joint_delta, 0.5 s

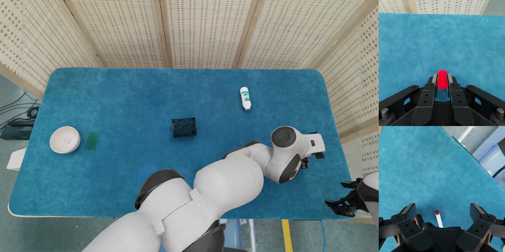R joints -13 -6 -27 -151 22 144 31, 354 -491 145, 17 19 -97, -73 68 0, 85. L joints -41 64 -17 -70 -21 163 10, 506 -446 42, 9 -60 -79, -99 -17 1, 14. Camera 250 4 884, 36 5 -93, 13 -99 0

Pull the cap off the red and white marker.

R500505499504501498498500 L494525504528502505497486
